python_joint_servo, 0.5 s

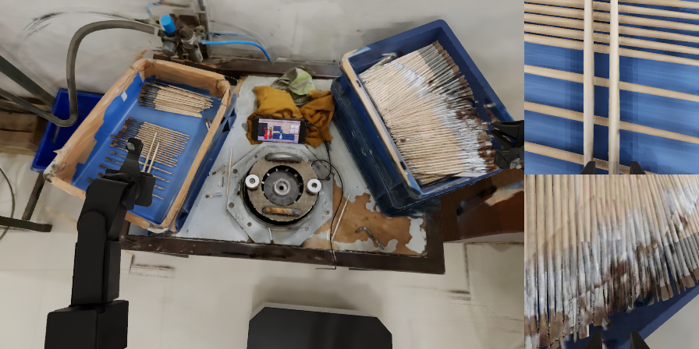R joints -102 29 77 -58 -13 67 13, 762 -166 325, 60 35 -72, 67 27 69, 14. L joints 78 -67 -73 60 78 -14 -67, 634 577 159, 42 5 -91, -10 -99 -10, 16. Torso joints 100. Base. Camera 457 282 886, 29 2 -96, 9 -100 1
right.servo_j([-1.772, 0.512, 1.337, -1.019, -0.231, 1.163, 0.234])
right.gripper.move(0.014)
left.servo_j([1.364, -1.176, -1.276, 1.040, 1.357, -0.252, -1.173])
left.gripper.move(0.016)
torso.move(0.100)
base.move(0.000, 0.000, 0.000)

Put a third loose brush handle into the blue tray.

left.servo_j([1.486, -1.211, -1.237, 1.220, 1.376, -0.084, -1.356])
left.gripper.move(0.022)
